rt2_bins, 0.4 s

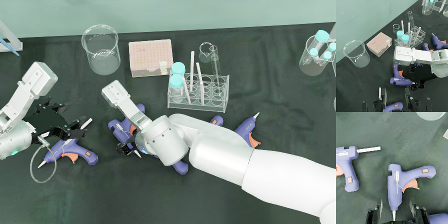R 493 156 51, 38 32 -87, 64 -77 -1, 53. L 469 263 247, 57 -51 -64, -67 -74 0, 37. Camera 68 78 1071, 44 -1 -90, -2 -100 0

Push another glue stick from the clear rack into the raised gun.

0 129 127 115 126 128 126 62 128 128 128 128 128 128 126
